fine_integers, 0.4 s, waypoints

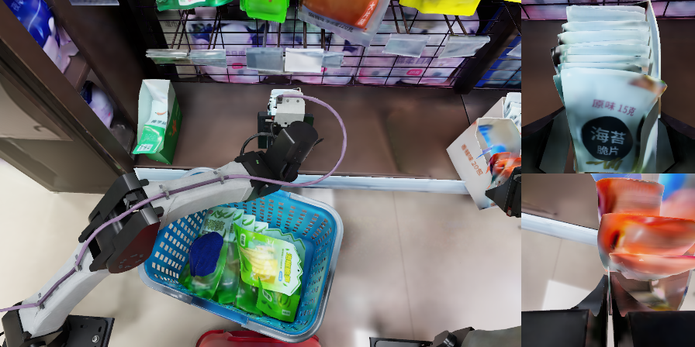R 349 -552 61, 73 24 -64, 26 -96 -7, 2. L 493 -76 82, 96 1 -27, 0 -100 -2, 69. Camera 37 -68 710, 46 6 -89, 7 -100 -3
34904,-55158,6120,-26780,-3049,-12392,210,49269,-7590,8208,-24868,138,-18926,6906

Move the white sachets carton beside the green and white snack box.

34933,-55155,6136,-26782,-3048,-12403,4,49228,-7580,8177,-24960,110,-18849,5806
